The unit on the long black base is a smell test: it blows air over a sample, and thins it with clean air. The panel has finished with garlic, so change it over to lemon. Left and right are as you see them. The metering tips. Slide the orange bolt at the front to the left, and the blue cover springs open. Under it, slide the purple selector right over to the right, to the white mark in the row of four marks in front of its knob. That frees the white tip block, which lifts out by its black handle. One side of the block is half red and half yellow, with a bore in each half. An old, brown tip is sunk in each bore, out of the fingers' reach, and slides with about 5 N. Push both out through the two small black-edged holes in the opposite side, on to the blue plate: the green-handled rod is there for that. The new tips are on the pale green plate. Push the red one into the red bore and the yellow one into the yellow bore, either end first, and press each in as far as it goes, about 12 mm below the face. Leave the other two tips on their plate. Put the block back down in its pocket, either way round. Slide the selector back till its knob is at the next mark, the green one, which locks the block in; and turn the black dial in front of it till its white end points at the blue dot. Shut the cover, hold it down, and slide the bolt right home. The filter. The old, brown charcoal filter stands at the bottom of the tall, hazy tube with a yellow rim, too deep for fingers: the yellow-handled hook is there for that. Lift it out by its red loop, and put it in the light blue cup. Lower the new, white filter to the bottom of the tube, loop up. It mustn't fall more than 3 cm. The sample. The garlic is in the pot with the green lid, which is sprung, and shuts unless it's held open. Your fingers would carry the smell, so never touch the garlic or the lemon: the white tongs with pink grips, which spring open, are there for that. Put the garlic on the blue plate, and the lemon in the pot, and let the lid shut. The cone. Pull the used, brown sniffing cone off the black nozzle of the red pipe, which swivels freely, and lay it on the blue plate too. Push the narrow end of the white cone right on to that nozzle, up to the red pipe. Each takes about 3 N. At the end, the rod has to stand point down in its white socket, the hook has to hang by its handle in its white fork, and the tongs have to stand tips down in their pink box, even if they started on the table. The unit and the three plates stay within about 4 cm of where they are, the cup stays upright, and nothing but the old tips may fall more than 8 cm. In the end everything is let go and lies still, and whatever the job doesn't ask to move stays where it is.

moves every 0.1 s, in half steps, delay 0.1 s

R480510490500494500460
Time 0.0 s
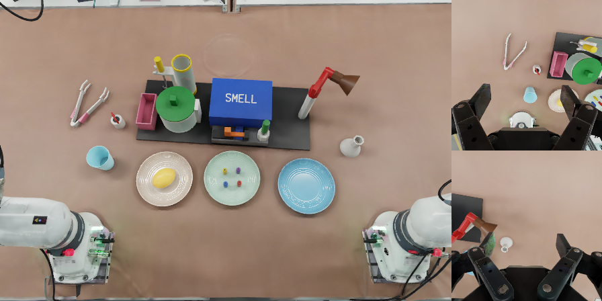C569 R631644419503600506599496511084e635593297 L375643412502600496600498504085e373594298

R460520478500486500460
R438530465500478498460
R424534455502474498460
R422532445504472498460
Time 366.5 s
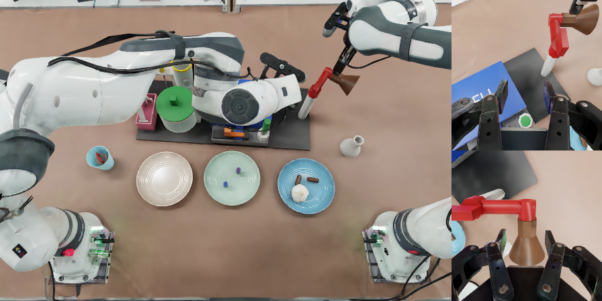C569 R588703398499600499556501583056e629593294 L543690371538574555583499444046e412606302

R508556496 L620514533
R506556496 L618516533
R506554496 L606526537
R506552496 L596536541
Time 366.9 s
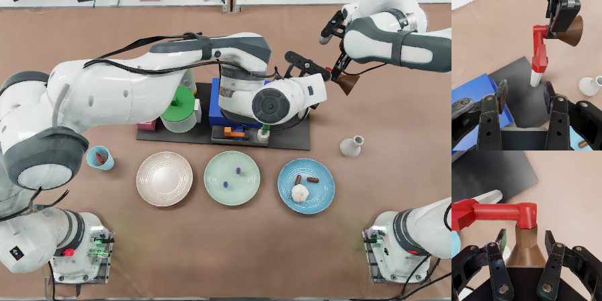C569 R588710398499600499556501583056e628594296 L558691373538573556583500444046e421615306

R506538496 L576546545
R506524494 L560550549
R506512494 L540540542
R506506494 L530536540
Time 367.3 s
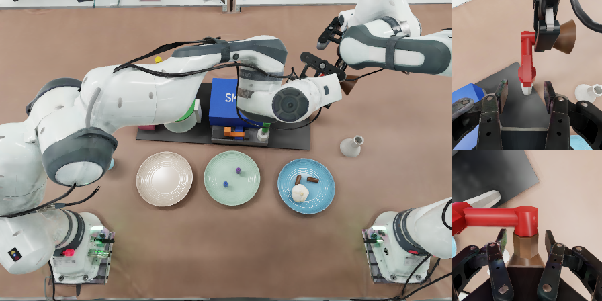C569 R588714398500600499556501583056e627594298 L565697376538574556582500443046e428623309

R504504494 L524530534
R506504494 L520526532
R506504494 L518522528
R504502494 L516522526
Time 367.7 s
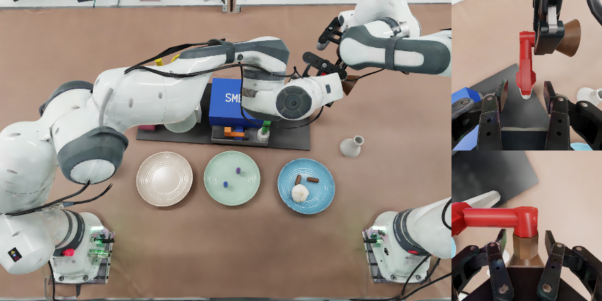C569 R588714398499600499556501583056e627594298 L567700379538574556582500443046e430627311

R504502494 L516522526
R504502494 L514524526
R504502494 L514526528
R504502494 L514526528
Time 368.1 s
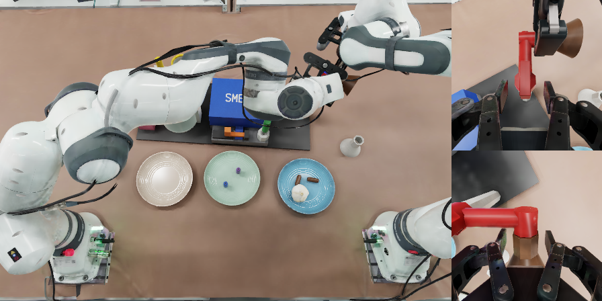C569 R588714398499600499556501583056e627594298 L568702380538574556583500444046e431629311

R504500494 L514520524
R504498494 L512514522
R502496496 L510510520
R502494496 L508508518
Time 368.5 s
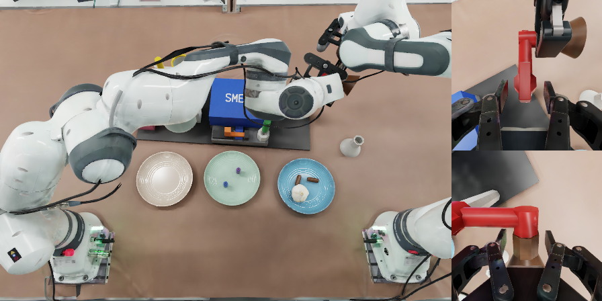C569 R589715398500600500555501583056e627594298 L568703381538574556583500444046e432631312

R502494496 L506508518
R502494496 L506510518
R502494496 L506510516
R502494496 L506508510
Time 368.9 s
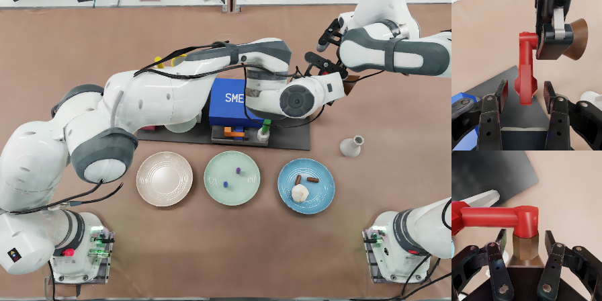C569 R589715398500600500555500583056e627594298 L569703382538574556583500444046e433632312

R502494496 L504506506
R502494496 L502502504
R502494496
R500494496
